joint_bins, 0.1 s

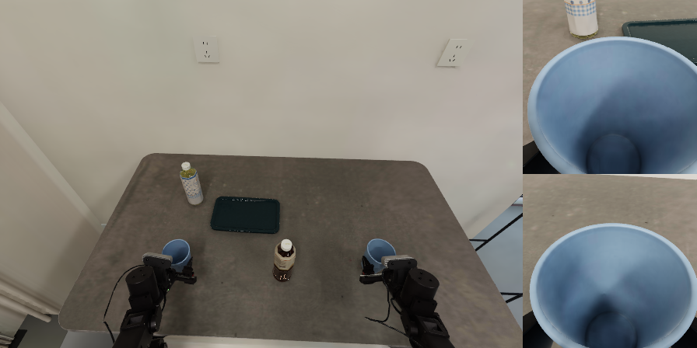R joints -8 46 11 10 -14 -6, 291 -305 104, 89 11 -45, 12 -99 -1, 73. L joints 14 45 7 12 20 10, 274 309 82, 88 -12 -47, -13 -99 1, 71. Camera -57 40 840, 68 2 -73, 4 -100 0

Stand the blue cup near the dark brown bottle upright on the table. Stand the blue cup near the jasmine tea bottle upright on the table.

121 128 124 131 122 125 93 129 130 126 133 129 129 85
